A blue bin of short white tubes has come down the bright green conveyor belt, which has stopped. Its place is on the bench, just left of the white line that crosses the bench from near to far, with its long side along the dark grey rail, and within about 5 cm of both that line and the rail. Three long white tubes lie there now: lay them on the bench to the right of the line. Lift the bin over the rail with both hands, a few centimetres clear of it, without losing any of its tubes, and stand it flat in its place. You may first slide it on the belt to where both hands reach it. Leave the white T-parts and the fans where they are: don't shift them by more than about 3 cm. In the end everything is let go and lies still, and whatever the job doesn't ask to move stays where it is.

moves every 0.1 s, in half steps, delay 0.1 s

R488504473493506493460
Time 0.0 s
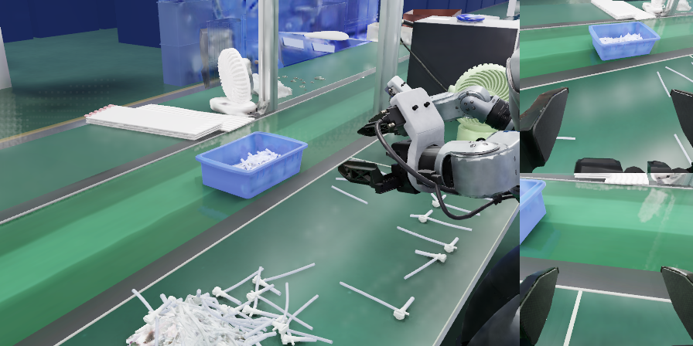C523 R559591530417535543546501589082e634579484 L537567417450526583585495553082e597575392

R477508447489512486460
R472512430486514480460
R485508456492510486474e469500480 Le500500500
R496506482497504491486e490498498 Le500500500
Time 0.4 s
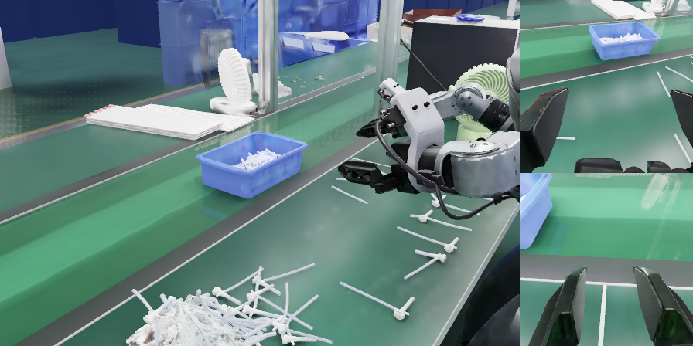C523 R555592520423545546553504585027e629579481 L537567417450526583585495553082e597575392

R497502494e503500511 Le500500500
R496500493e504500513 Le500500500
R495498491e504498513 Le500500500
R484504466492504491500
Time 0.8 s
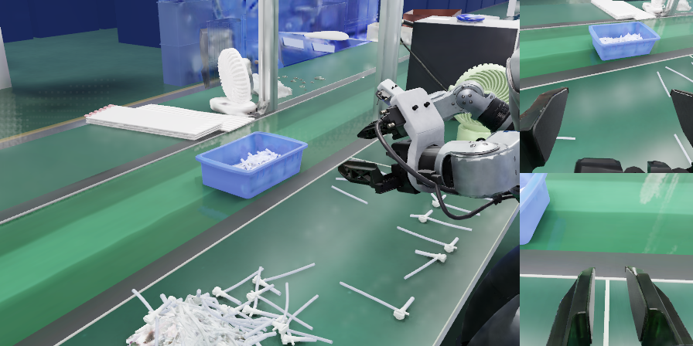C523 R556592521425546547554503584023e628579481 L537567417450526583585495553082e597575392

R485504467492504491500e475498491 Le500500500
R495506480496502493500e489498500 Le500500500
R504504499e507500513 Le500500500
Re507500516 Le500500500
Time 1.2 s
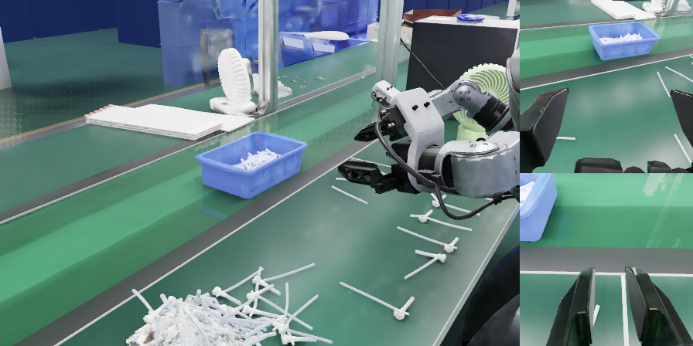C523 R554593517427550548556503583023e626579481 L537567417450526583585495553082e597575392

Re507498516 Le500500500
Re505498514 Le500500500
R486506471492506491500
R488506473492506491500e475496491 Le500500500
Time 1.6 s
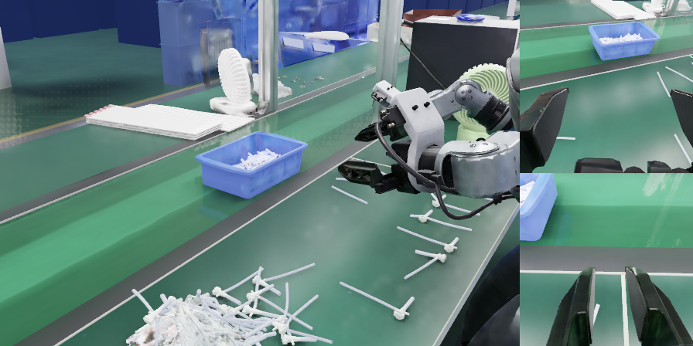C523 R553592515428551547557504582023e626578482 L537567417450526583585495553082e597575392

R496508482495504491500e487498501 Le500500500
R507508502e507500516 Le500500500
R497506486496504493500
R493504484497502494500e489498500 Le500500500
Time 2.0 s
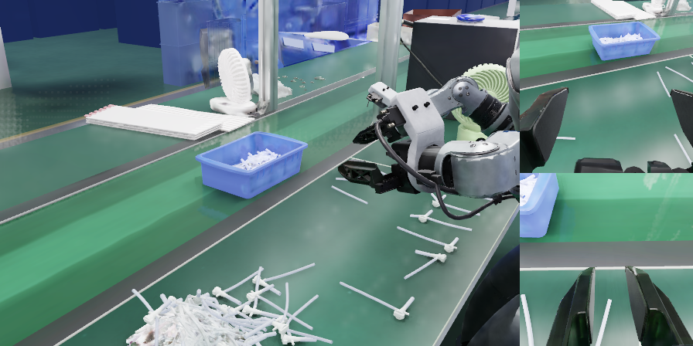C523 R553593514431554548559503580023e624578482 L537567417450526583585495553082e597575392

R497504489e496498507 Le500500500
R503504497e507500516 Le500500500
R501502499e507500516 Le500500500
Re504498516 Le500500500
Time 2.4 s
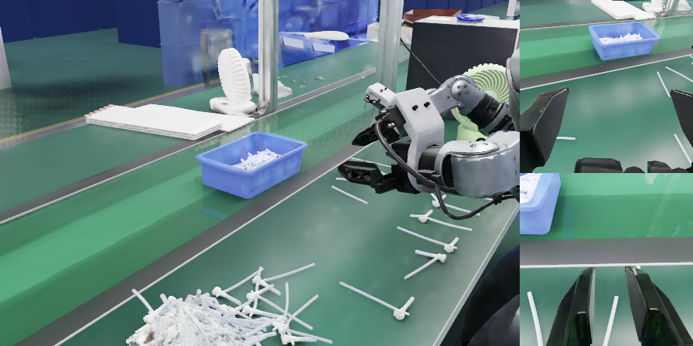C523 R552593512432556548559503580023e623578483 L537567417450526583585495553082e597575392

Re505498517 Le500500500
Re505498517 Le500500500
R491506473490506490500
R491506473490508490500e472494488 Le500500500
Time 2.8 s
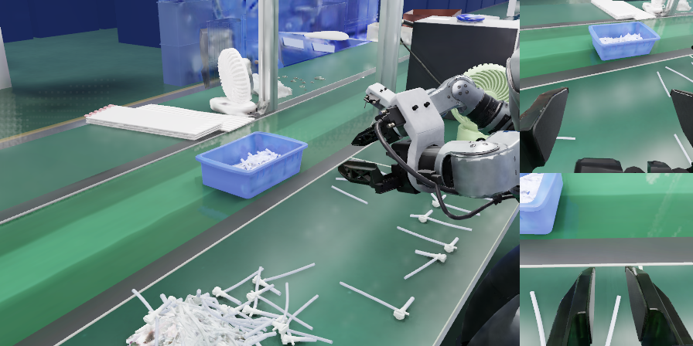C523 R551593511433557549561503579023e623577484 L537567417450526583585495553082e597575392

R498508483495504491500e484496498 Le500500500
R508508506502502496500e504498516 Le500500500
Re504498516 Le500500500
Re502498517 Le500500500
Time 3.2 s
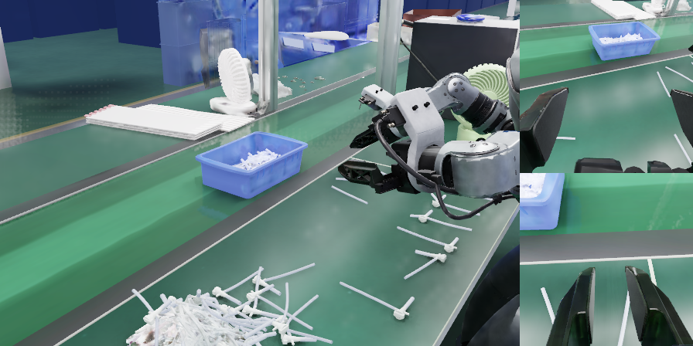C523 R551594509436560548562504579023e620576483 L537567417450526583585495553082e597575392

R491506473492506489500
R489504471492506489500e471492489 Le500500500
R493508476492506489500
R506510500499504493500e496498507 Le500500500
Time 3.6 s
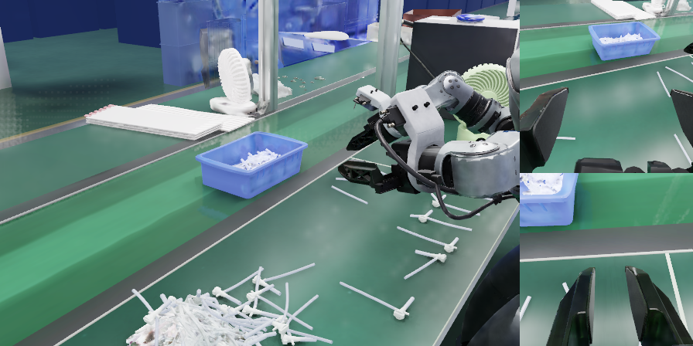C523 R549594505440565548564503577023e617576482 L537567417450526583585495553082e597575392

R500504497e498498510 Le500500500
Re502498517 Le500500500
hold
hold
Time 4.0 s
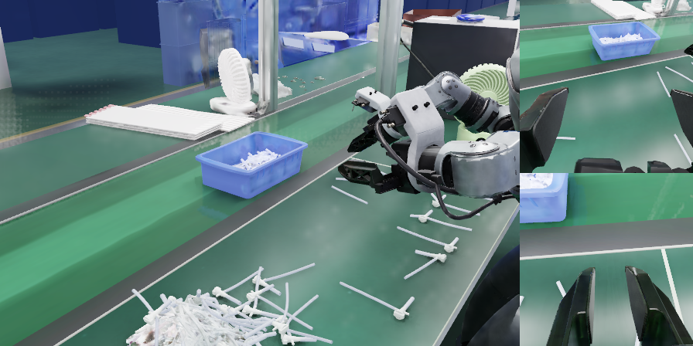C523 R549595504441566547564504576023e617575484 L537567417450525583585495553082e597575392

hold
hold
hold
hold
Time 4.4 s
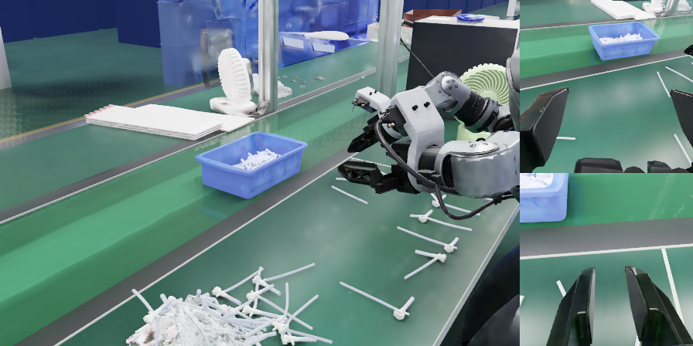C523 R549595504441566547565504576023e617575484 L537567417450525583585495553082e597575392

hold
R495500491497490491500
R488502481495480483500
R485506473491472476500
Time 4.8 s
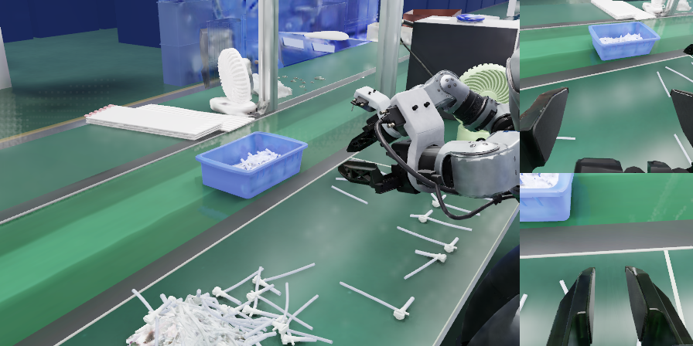C523 R547594503440568543560502580023e614574485 L537567417450525583585495553082e597575392

R489512471491472473500
R491516470491470473500
R491516470489470474500
R495514480490482481500
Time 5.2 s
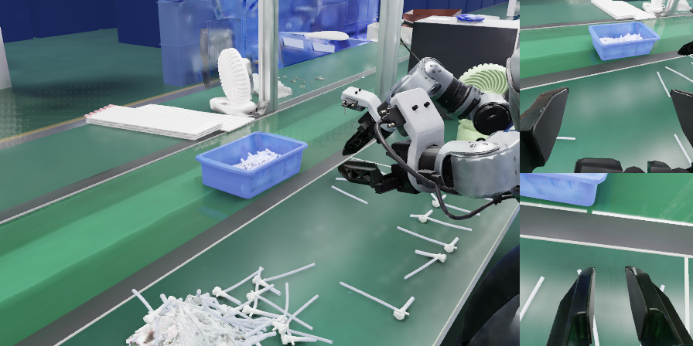C523 R544595498445578530545497589023e608569487 L537567417450526583585495553082e597575392

R498514483492484483500
R496514484493484484500e485478525
R493510481492480486500e484474529
R497510486493488490500
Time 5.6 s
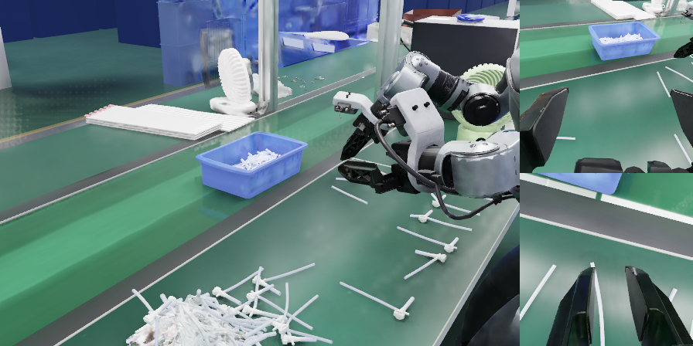C523 R543596497450584523536496593023e604565490 L537567417450526583585495553082e597575392

R497512486493488490500
R497514491495488489500
R497516491495484486500
R500516494495486489500e490474524
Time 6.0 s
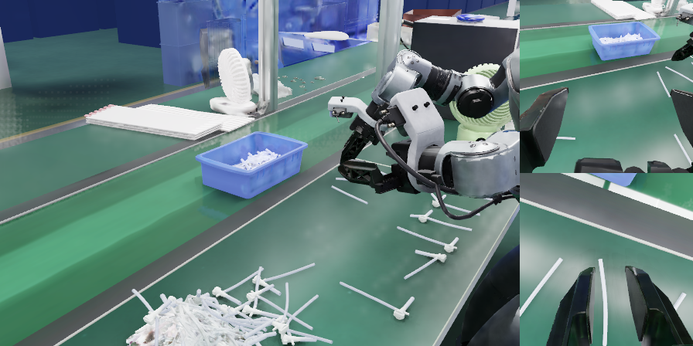C523 R543598493454588514527499596023e602562493 L537567417450526583585495553082e597575392

R501510501499492493500e495482518
R500504497
R497498491
R496496496
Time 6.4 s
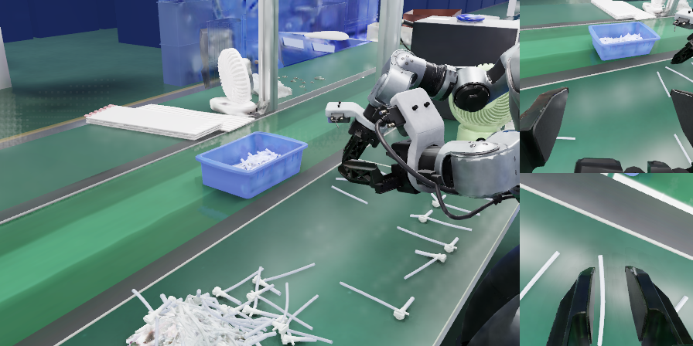C523 R543600494457589513524497597023e601560495 L537567417450526583585495553082e597575392

R496496498
hold
hold
hold
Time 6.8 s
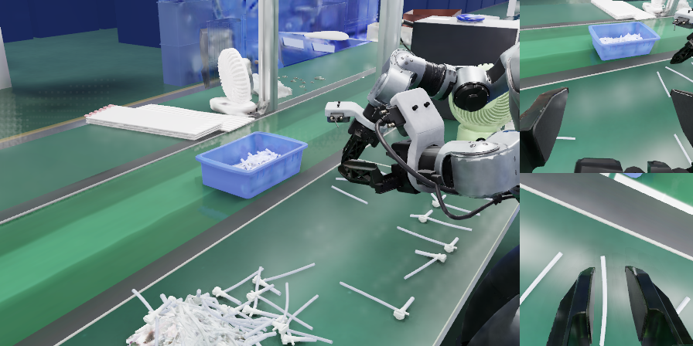C523 R543600494456589513524498597023e601560495 L537567417450526583585495553082e597575392

hold
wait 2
R500506497
R500510494
R502510496
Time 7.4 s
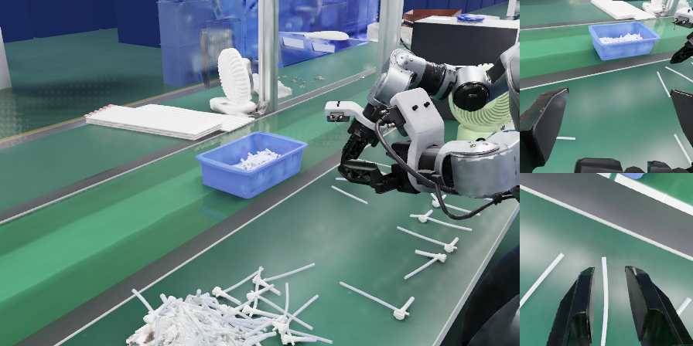C523 R542600493456589512524499597023e601560495 L537567417450526583585495553082e597575392

R503516497
R503518497
R503516500
R503516500
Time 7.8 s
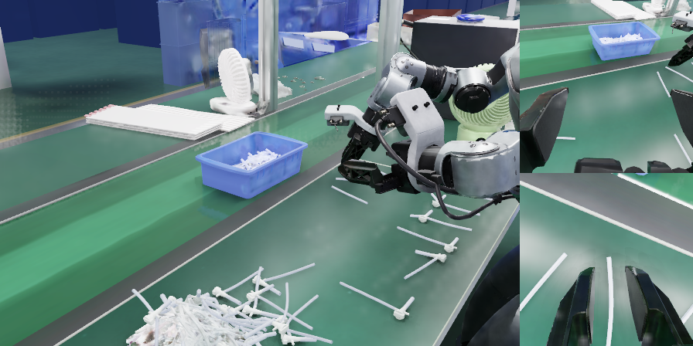C523 R542602492456589512524499597023e601561495 L537567417450526583585495553082e597575392

R503518500
R504518502
R504516502
R503514503
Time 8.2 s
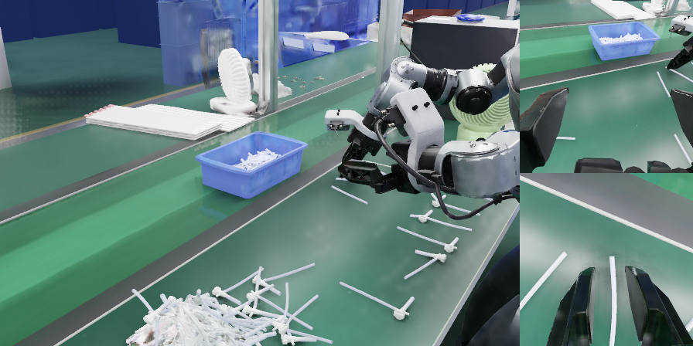C523 R542604492456589512524499597023e601561495 L537567417450526583585495553082e597575392

R503516503e503498509
R503516503
R503516500
R501514499
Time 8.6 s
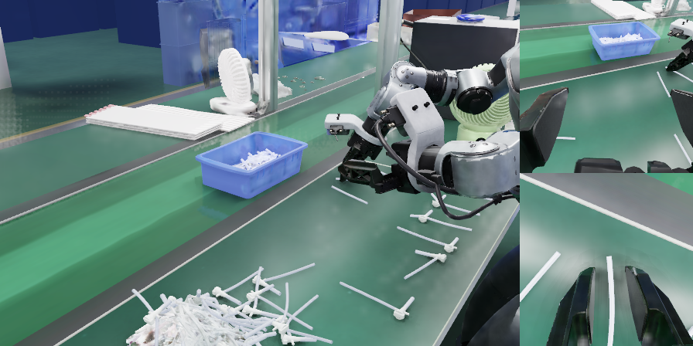C523 R542606492456589513524498597023e602561495 L537567417450526583585495553082e597575392

R500500500
R500500500500500500500
hold
hold
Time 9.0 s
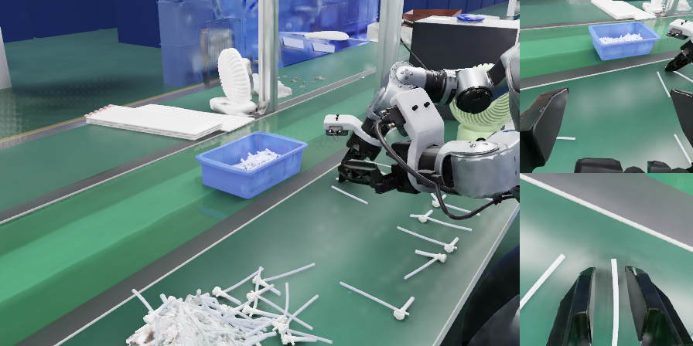C523 R542606492455589512524499597023e602561495 L537567417450526583585495553082e597575392

R501504499
R501508499
R501506501500500500477
R503506503501500499477
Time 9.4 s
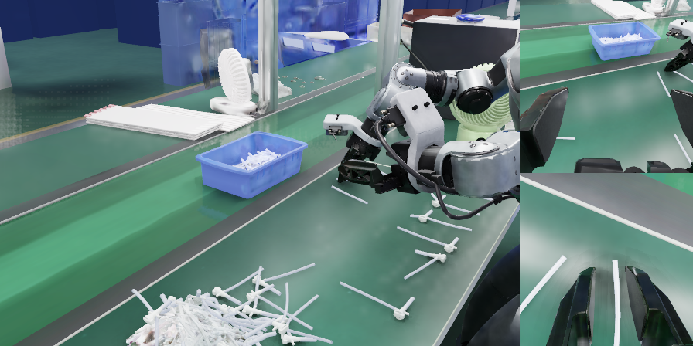C523 R541606491454588512524500597010e602561495 L537567417450526583585495553082e597575392

R504506502501500499490
R504506504
R506506503
R506506503
R506478503
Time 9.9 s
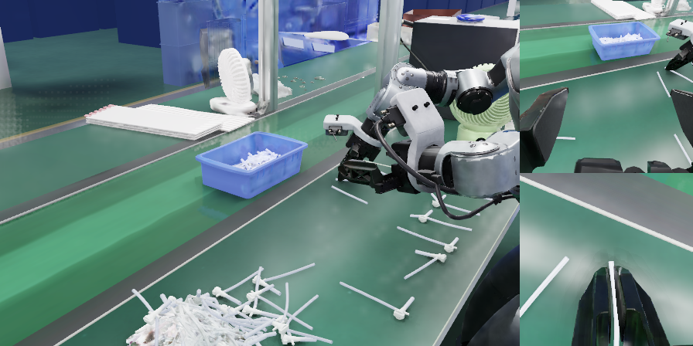C523 R541606491454588511524500597004e602561495 L537567417450526583585495553082e597575392

R504450502
R500454497
R494470494
R496488493
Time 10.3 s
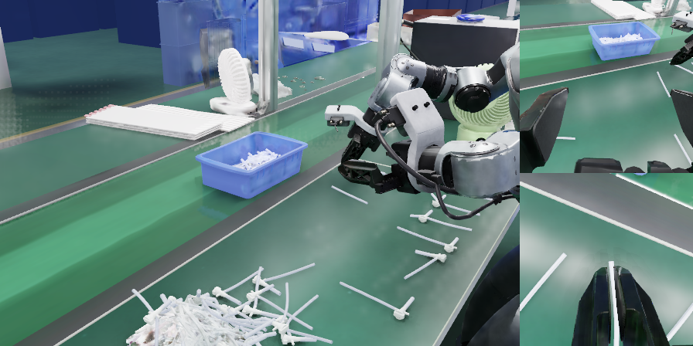C523 R543601492456589513525498597004e601560495 L537567417450526583585495553082e597575392

R494490494
R493490496
R493490496
R496494496
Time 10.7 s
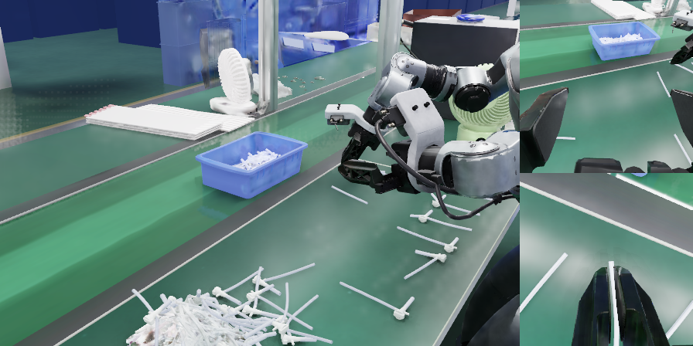C523 R542600492455588513525498597004e601560495 L537567417450526583585495553082e597575392

R497496497
hold
hold
hold
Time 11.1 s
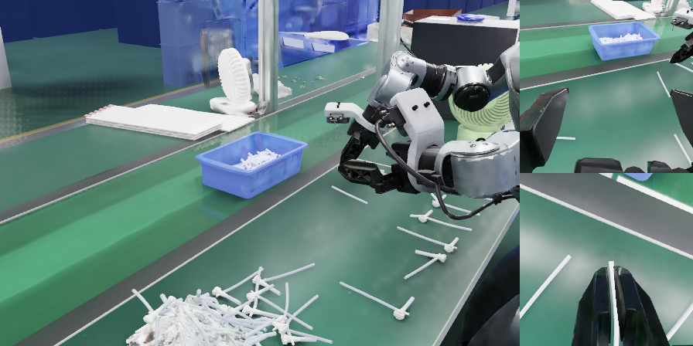C523 R542600492455588512525499597004e601559497 L537567417450526583585495553082e597575392

hold
R514500512502486496497
R526498525503470492497
R535498530505460487497
R538500528505456487497
R540502531506458486497
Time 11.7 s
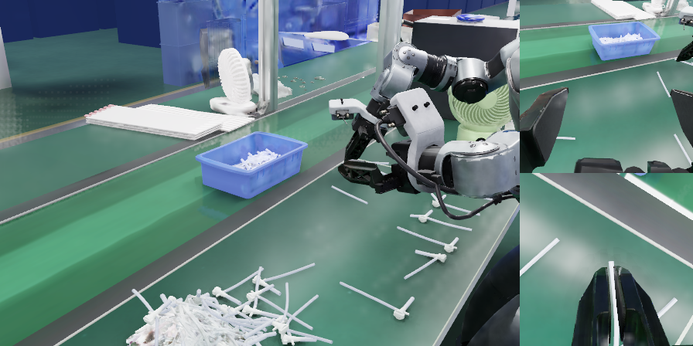C523 R546599496458590504504498600004e603555503 L537567417450526583585495553082e597575392

R542504532507458487497
R540504531507458487497e522446549
R539504532507458487497e522442543
R538506530505458487497
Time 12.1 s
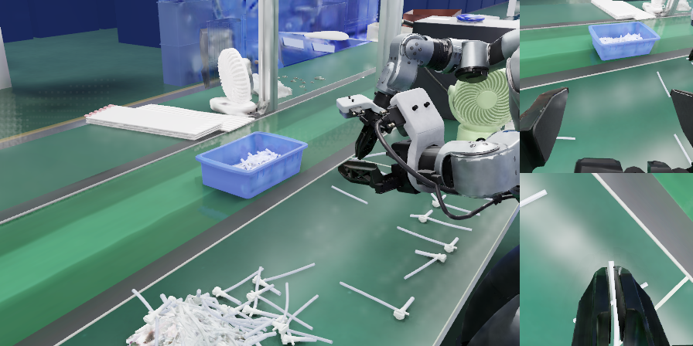C523 R554598503465594496475495597004e607546512 L537567417450526583585495553082e597575392

R540510531505458487497
R537508539506460489497
R536504540506460489497
R535504542507460490497
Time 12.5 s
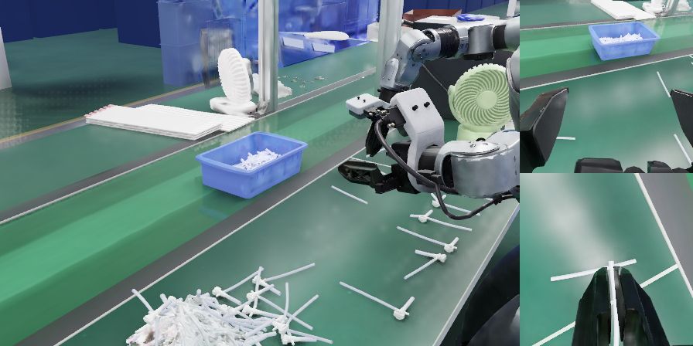C523 R560599507473596489454497589004e610539516 L537567417450526583585495553082e597575392

R534504545507458490497
R533506543507458490497
R534504545509458492497
R534508547509460492497
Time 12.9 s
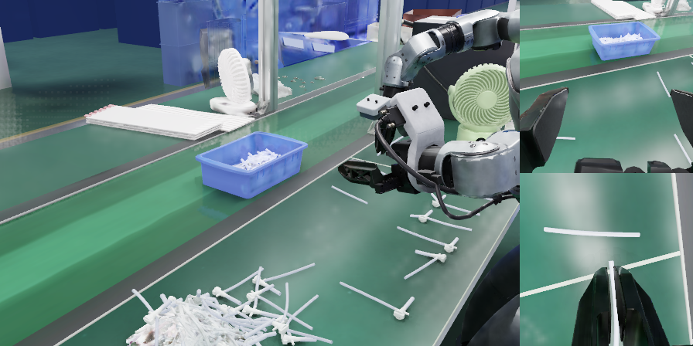C523 R568600513484598485430500572004e614535518 L537567417450526583585495553082e597575392

R533508549509460492497
R530520546507472493497
R529528547507484496497
R518526536506494500497
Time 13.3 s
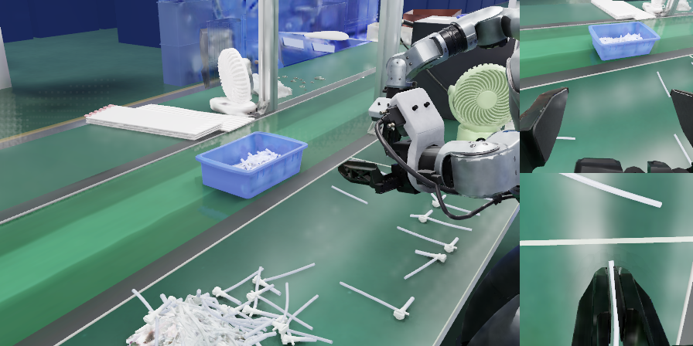C523 R572603517491598484419502559004e616535519 L537567417450526583585495553082e597575392

R507518527
R500508520506502503514
R500506517504504502512
R496490507504502502509
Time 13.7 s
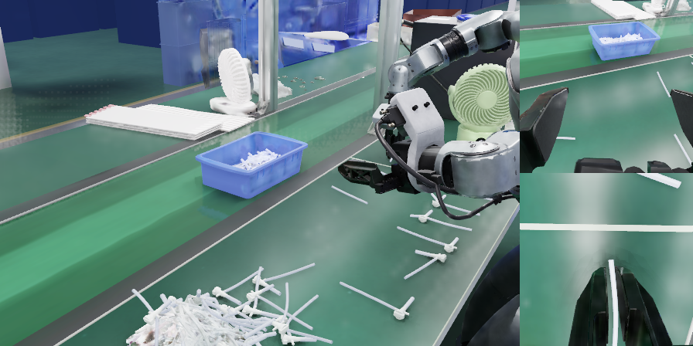C523 R573606518491598484418502558014e616536519 L537567417450526583585495553082e597575392

R492474500
R479474473503492500508
R468480453501482501508
R468488453501480501500
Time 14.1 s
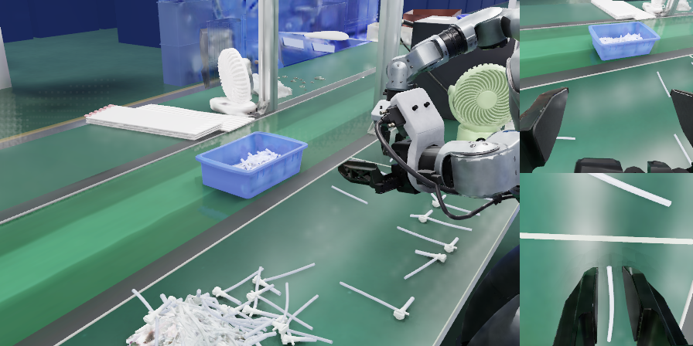C523 R570602513492598484415502552021e614535518 L537567417450526583585495553082e597575392

R467490454501478501500
R464492451501476501500
R467494457503478503500
R464494460503478503500
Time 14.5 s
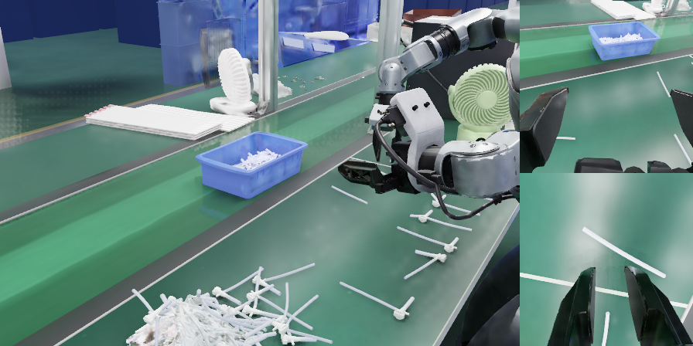C523 R565601501495598481407503537022e607535515 L537567417450526583585495553082e597575392

R461494454503476503500
R463494458503478503500e469514474
R463494461503480503500e469514471
R456490454503478506500
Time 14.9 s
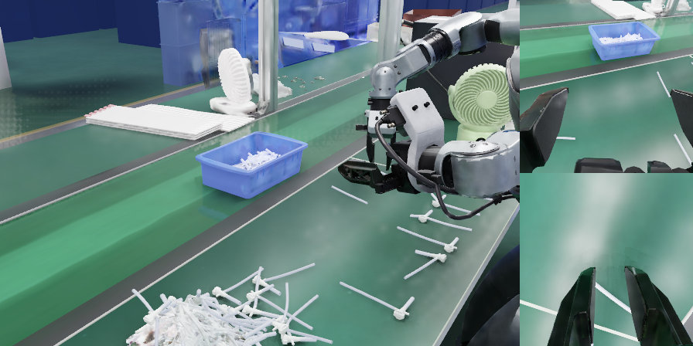C523 R560601490499598480402503522022e601536509 L537567417450526583585495553082e597575392

R458490460503480506500
R458492460501480504500
R458494460501480504500
R460494461500480506500
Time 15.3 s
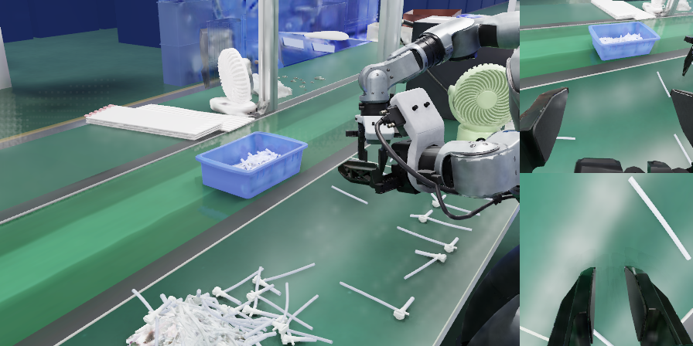C523 R554601478502598479400503505022e595538503 L537567417450526583585495553082e597575392

R471494484501490504500
R475494488501492504500
R476494490503492503500
R476494487501492504500
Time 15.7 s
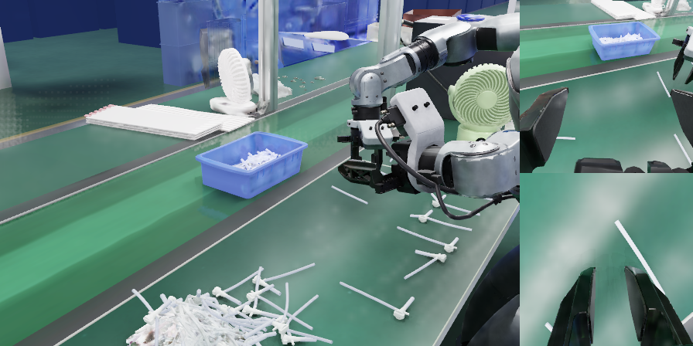C523 R550600473503598479400502495022e591539496 L537567417450526583585495553082e597575392

R477496494501494504500
R482496498
R483496500503498503500
R483496500503498503500
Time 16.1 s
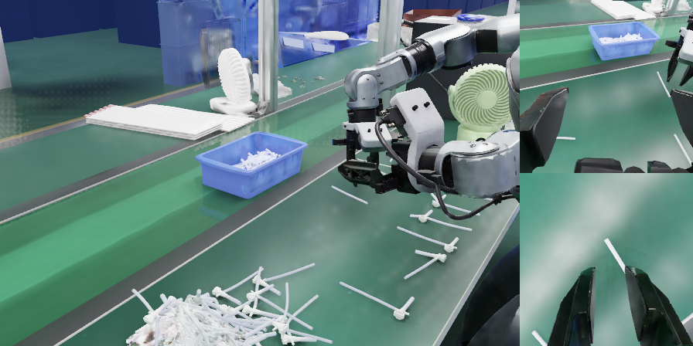C523 R548600469503598478400501491022e589540492 L537567417450526583585495553082e597575392

R484496498503496503500
R484496501
R487498507
R491498511
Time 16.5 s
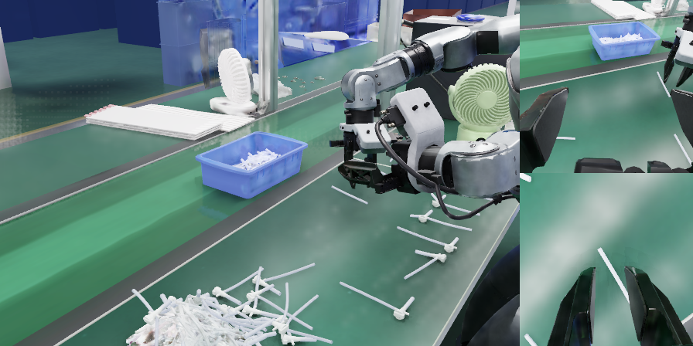C523 R546600467504598478401501488022e588540489 L537567417450526583585495553082e597575392

R494498514
R494498511
R493498513
R493498513
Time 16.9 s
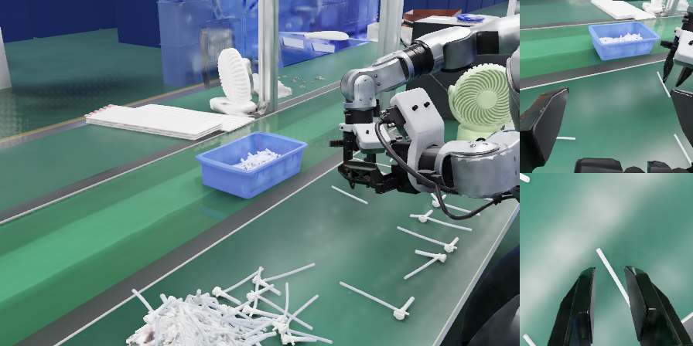C523 R546600467503598479401501488022e588540489 L537567417450526583585495553082e597575392

R496498510
R497498506
R498500504
hold
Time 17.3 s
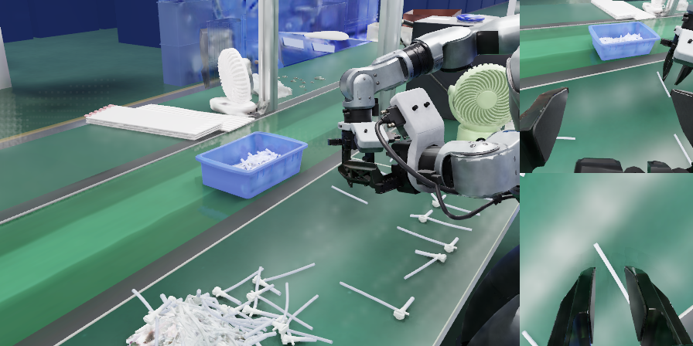C523 R546599468502598479401500489022e588540489 L537567417450526583585495553082e597575392

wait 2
R503516503500498500508
R506532506500498500508
R507536504
R504530502
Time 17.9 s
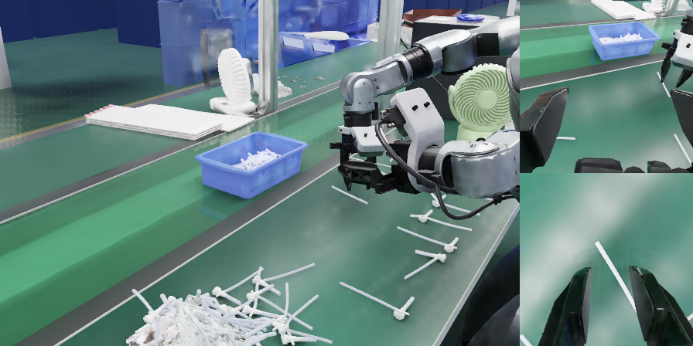C523 R546603469503598479401500489029e589542488 L537567417450526583585495553082e597575392

R501522499
R501520499
R501514501500500500470
R503508500500500500470
